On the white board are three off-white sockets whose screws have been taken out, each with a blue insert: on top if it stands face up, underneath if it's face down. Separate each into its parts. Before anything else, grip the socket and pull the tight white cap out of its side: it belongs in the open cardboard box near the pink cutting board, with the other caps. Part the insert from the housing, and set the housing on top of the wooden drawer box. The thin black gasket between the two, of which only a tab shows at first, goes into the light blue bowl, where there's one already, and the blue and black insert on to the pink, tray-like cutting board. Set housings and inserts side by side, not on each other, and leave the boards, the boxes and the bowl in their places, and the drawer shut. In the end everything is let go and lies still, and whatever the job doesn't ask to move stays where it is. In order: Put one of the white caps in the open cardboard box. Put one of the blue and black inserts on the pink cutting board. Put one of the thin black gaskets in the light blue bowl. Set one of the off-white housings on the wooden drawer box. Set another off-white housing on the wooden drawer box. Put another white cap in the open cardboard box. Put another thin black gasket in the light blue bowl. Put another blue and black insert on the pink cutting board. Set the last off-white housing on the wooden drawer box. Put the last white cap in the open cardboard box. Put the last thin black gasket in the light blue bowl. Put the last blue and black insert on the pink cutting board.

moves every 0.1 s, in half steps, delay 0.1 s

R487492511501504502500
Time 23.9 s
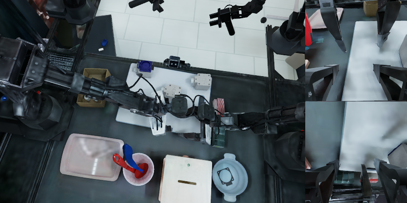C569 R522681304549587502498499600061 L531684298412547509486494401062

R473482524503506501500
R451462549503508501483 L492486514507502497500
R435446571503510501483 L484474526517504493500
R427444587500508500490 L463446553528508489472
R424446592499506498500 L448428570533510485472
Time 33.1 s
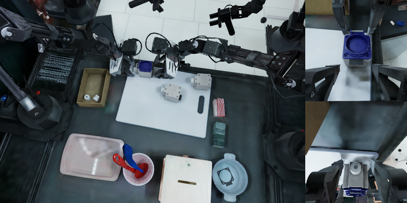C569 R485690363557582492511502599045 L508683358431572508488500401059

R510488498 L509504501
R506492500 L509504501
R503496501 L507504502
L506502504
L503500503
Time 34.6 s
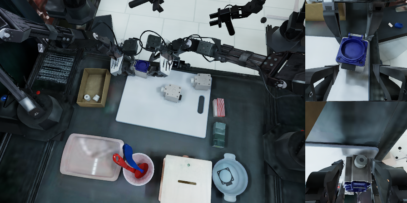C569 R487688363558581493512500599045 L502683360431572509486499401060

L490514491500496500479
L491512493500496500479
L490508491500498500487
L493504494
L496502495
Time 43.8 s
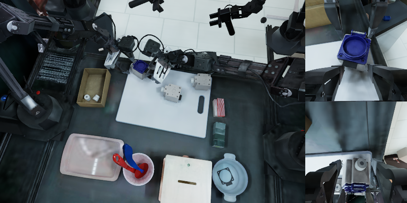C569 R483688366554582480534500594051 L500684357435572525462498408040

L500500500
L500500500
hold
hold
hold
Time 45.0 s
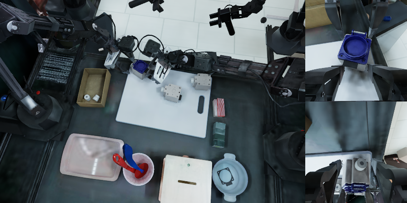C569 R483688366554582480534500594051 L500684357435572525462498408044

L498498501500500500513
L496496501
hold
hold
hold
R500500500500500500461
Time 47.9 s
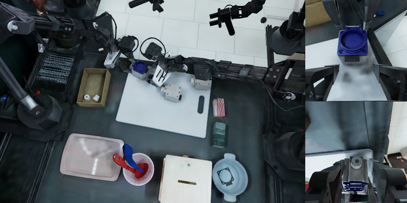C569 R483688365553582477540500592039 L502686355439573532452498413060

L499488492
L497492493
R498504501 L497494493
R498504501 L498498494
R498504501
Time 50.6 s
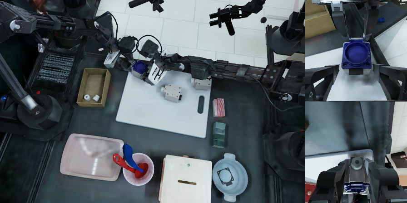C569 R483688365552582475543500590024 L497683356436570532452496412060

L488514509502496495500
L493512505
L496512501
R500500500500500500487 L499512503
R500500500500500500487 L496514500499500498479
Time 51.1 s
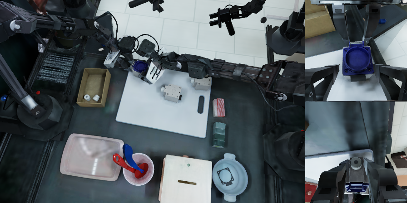C569 R483688365552582475543500590021 L495683357437570532454499411060

R500500500500500500487 L496512500500500500479
L498508501500500500487
L500508500500498500488
L499508496499498498488
L499508498
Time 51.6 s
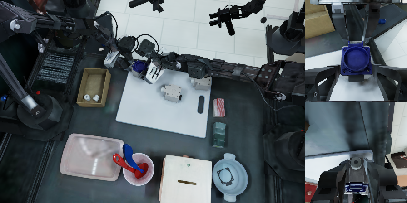C569 R483688366552582475542500591021 L495683358437570532454499411053

L500508496
L501508497
L499508496
L500508496
L500508496
L499508496
L501508497
L500508496
L500508496
R491498504 L500508496
R480498508 L500508496
R471496514 L500508496
R462496517 L501506497
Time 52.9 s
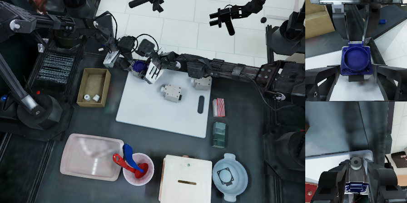C569 R483688366552581475543500590021 L495683358437570532454499411053

R456492519 L503508497
R455486522 L504506499
R467488515 L504506499
R478494504 L504506499
R487498499 L504506499
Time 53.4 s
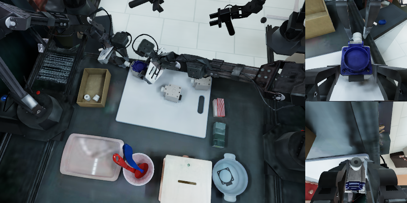C569 R477687369553581475542500591021 L494683358436570532454499411053

R487498499 L504506499
R487498499 L504506499
R487498501 L504506499
R489500500 L504506499
R494498500 L504506499
R496500500 L504506499
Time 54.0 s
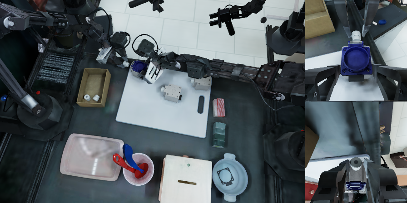C569 R476686369552582475543500590021 L494683358436570532454499411053

L502506499
L504506499
L504506499
R497480499501500502490 L504506499497500499514
R495460498503498503490 L502506499497500499509
R477430479509488507490 L502506499498502501507
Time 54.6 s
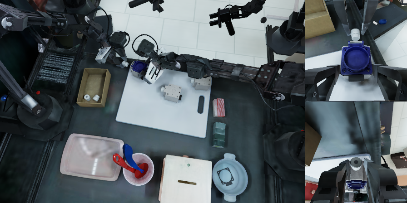C569 R475685369552582476543500590021 L495685357437571531454499411057

R459412462517480510490 L500488504
R438414436522476513490 L511468500
R423430419523474515490 L523452493
R411472410517472517490 L539438489500504504500
R405504406513472516490 L552440484497506503500
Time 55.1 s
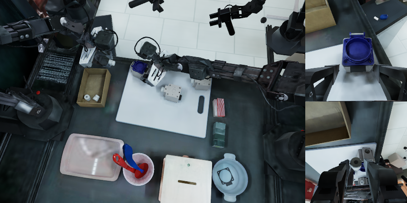C569 R463667357547588496525491596021 L498684355438572531454498411060

R421556424498476529490 L557448491478524504500
R439590442486480540490 L558458499462540506500
R463598465483488534490 L560466511453552506500
R482588481488496524490 L564470516451556502500
R493574494494498513490 L565470517452560499500
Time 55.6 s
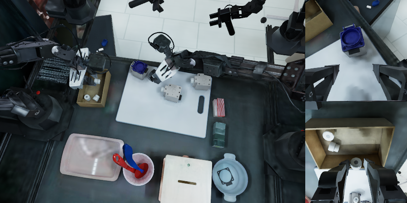C569 R449678343528596499511498599021 L508677351443578526434476429060

R499566498496498506490 L565474517454562499500
R501542497 L566480519458564497500
R499524496 L565480522460566496500
R499512496 L565482522461566494500
R499510498 L565482522465568492500
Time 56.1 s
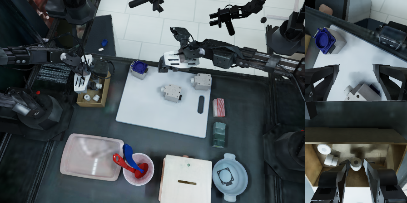C569 R448687343525597498510500600021 L521675353457588520410460481060

R499510498499502503514 L561478523469568493500
R501508497499502503512 L555474526474566493500
R501504497499502503509 L544474524483552494500
L534476521490538495500
R500480500 L520480518497520499500
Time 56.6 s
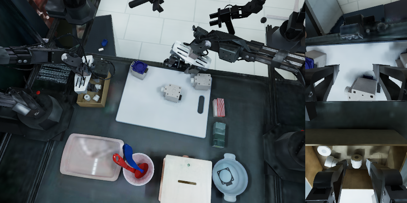C569 R448688343524597497510500599031 L532674355472595515411469534060

R502456499 L511480517501510502500
R514428508504502494500 L507482517
R522414513508504488500 L504482516
R558406527510512483530 L504484516
R590404542512520480530 L504484516
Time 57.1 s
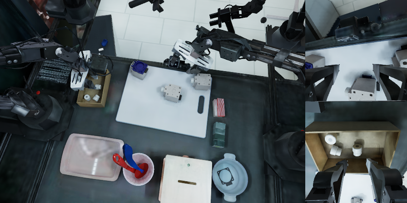C569 R450678343526596497512499599037 L534674355474595514413470539060

R619418550504526483518 L503486514
R635432554499528486500 L501492508
R645454557496526489500 L500496504
R648466560494526490500
R632492551493524492500
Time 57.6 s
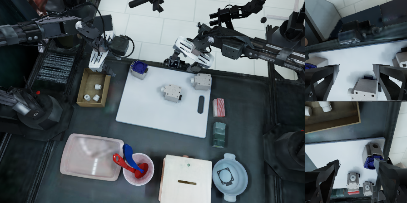C569 R475665353534594491531497595060 L534672357473595516414469540060

R615510545491520495500
R573526527495512498500
R541530516499506496500
R518516508
R512498508502500495500
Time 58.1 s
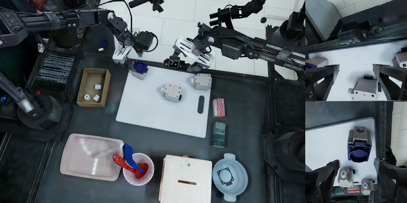C569 R492672360533593482541503591060 L534672357473595516414469540060

R508490503
R506488504
R506488504
R506486504
R505488502
R504488505
R506488504
R503490503
R503494501
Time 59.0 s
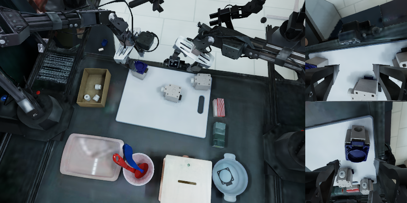C569 R493672360535592483541502591060 L534672357473595516414469540060

hold
hold
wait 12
R500514500
R501528497500502500500
R500540494500504500500
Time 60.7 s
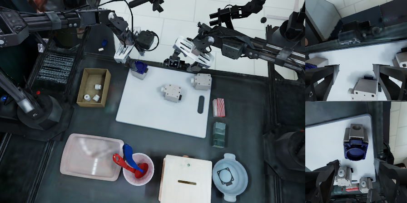C569 R493671361536592484541500591060 L534672357473595516414469540060

R494554491497506503500
R492542490497504503500
R492528490495502504500
R492520490
R492518490496500506500
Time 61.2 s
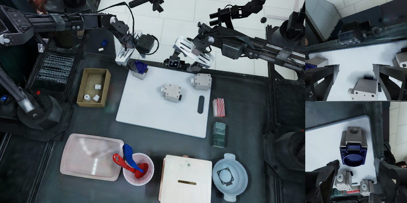C569 R494676361537591484543498590060 L534672357473595516414469540060

R493516492
R490518491
R493514492
R494508496
R497504499
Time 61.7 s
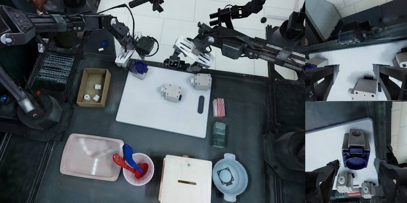C569 R493677360535592483544500590060 L534672357473595516414469540060

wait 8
R500502500
hold
R502500499500500500470
R500500500500500500470
R500500500500500500481
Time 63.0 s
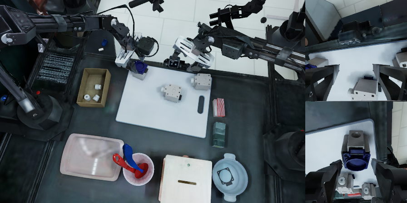C569 R493678360535592482544501590050 L534672357473595516414469540060

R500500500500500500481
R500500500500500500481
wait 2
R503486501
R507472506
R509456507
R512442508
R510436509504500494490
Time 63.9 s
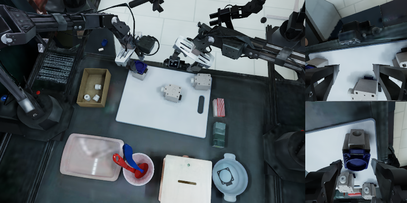C569 R493676360533592481543504590050 L534672357473595516414469540060

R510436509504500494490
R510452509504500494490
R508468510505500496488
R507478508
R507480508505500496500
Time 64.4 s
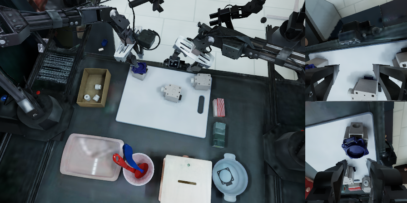C569 R493669360533592481544503590031 L534672357473595516414469540060

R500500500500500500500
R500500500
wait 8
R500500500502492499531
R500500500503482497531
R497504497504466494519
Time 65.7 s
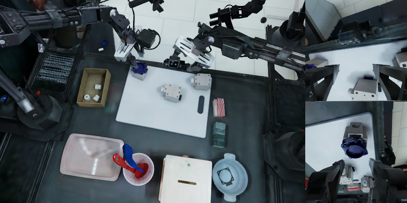C569 R493669360534592482541503591049 L534672357473595516414469540060

R498502494505454491500
R500502494506450489500
R500502494509452490500
R498502494508464493500
R499500496507476495500
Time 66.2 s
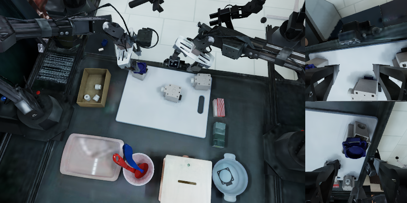C569 R493670360542591499507498600060 L534672357473595516414469540060

R497500497504488499500
R496502500
R496512500
R497522499499500503500
R497532499496498506500
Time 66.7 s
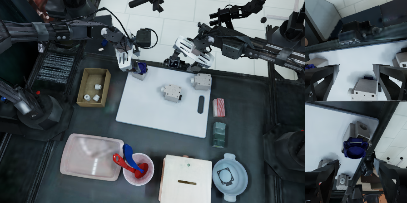C569 R493671360543590504498497600060 L534672357473595516414469540060

R495540498495500509500
R497538499497500508500
R498536501496500506500
R501524502
R501512502
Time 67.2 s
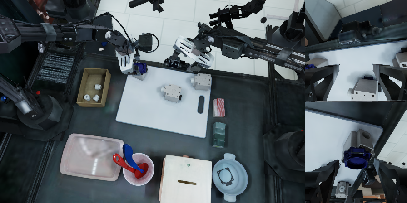C569 R492677359539592501498500600060 L534672357473595516414469540060

R501504502
R501504504
R501504502
R501506502
R501504502
R498504501
R498504501
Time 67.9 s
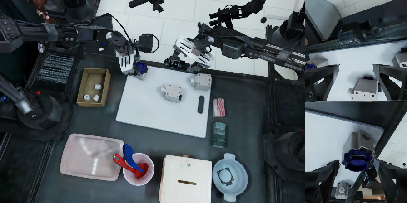C569 R492678359539592501498500600060 L534672357473595516414469540060

hold
R500502500
R500498500
R500500500501500502470
R500500500500500500470
R501500497500500500481
R499500498500498500481
R499500498500498500481
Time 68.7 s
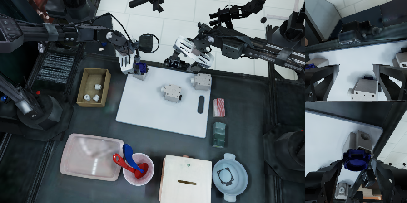C569 R492678359539592501498500600050 L534672357473595516414469540060

hold
hold
hold
hold
hold
hold
hold
R499502496
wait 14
R500486500501502497490
R498476501503502497490
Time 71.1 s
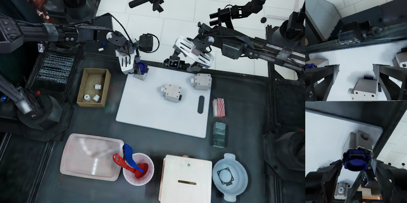C569 R492678359539592501497500600050 L534672357473595516414469540060

R501460502506502493490
R504448505509502490490
R505444507508500488490
R504444505508500488490
R503460507505500491490
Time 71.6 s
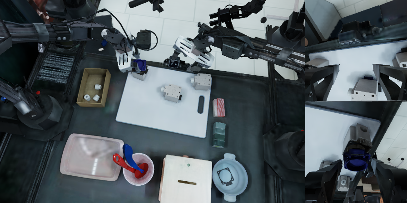C569 R492670359543590504499496600050 L534672357473595516414469540060

R500478506504500494490
R501488508
R501490508
R503492507
R504490509
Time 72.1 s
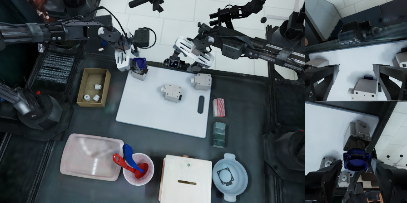C569 R492668358545589505499495600050 L534672357473595516414469540060

R503490507
R502494506
R502494506
R501496504
R501496504
R501498504
R501498504
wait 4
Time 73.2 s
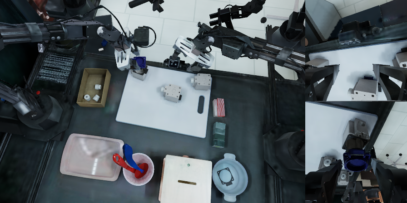C569 R492667359546589506499494600050 L534672357473595516414469540060

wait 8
R495486483
R491472467
R473472420501510497490 L478494498499500498475
R456484378501518497490 L456490498499498498475
R443502349499524498490 L415486492499496498485
R437512344499526498490 L383480486
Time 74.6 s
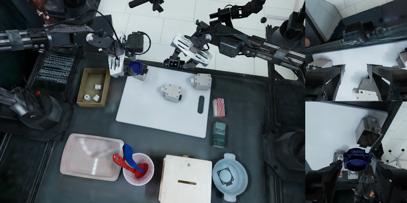C569 R488660346549587505504492600050 L530670358473595516414469541038

R433524346497530499490 L362478483500496500500
R432528348497534499490 L357482481501498502500
R431534347496540501490 L383504486
R429538347497544503490 L405526488499500498500
R430542349498548505490 L446544493
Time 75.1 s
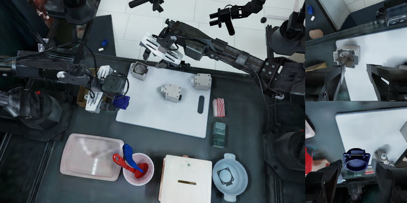C569 R476661313552585491529492595050 L503667356472595516414468540037

R429546352499552509490 L475550497
R428550354501556513490 L490530497
R426554355502556516490 L495514498
R426560361506554521490 L500512494
R428568367510552524490 L500510494
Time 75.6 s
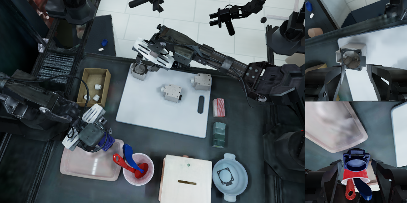C569 R463668280541586471564495577050 L498673356473595516414469541037

R445566399511540522490 L500510494
R464562424508526516490 L500508494
R482562464506510510490 L500508494
R490560485505504507490 L498504494
R492542497 L499502496
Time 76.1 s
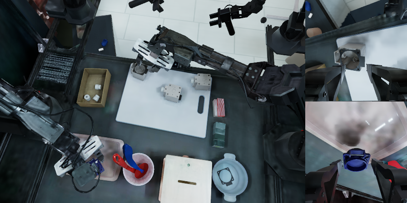C569 R456680261524591467580500560050 L498674356473595515414469541037

R489528504
R484522508504500505490
R484520508504502505490
R482520509504502505490
R484520508504502505490
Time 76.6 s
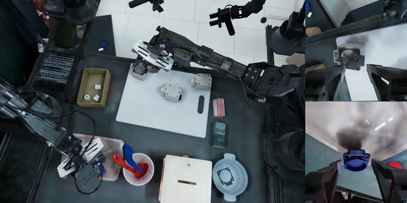C569 R456682261524591467580500560050 L498674355474595515414470540037

R488512507
R493508503
R494506502
hold
hold
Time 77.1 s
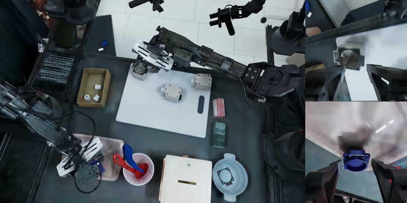C569 R455684262523592468581501559050 L498674355474595515414470540037

hold
hold
R500500500500500500514 L501516502499502498500
R500500500500500500512 L503530501499502496500
R500500500500500500510 L502548499498500494500
L504554499495500493500
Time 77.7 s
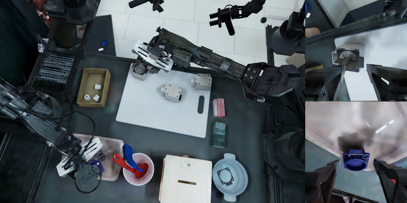C569 R455684262522592468581501559059 L498677355474595515414470541037

R504478499 L502536499
R505456496 L502520499
R519430510 L500504500
R530416522
R536424537
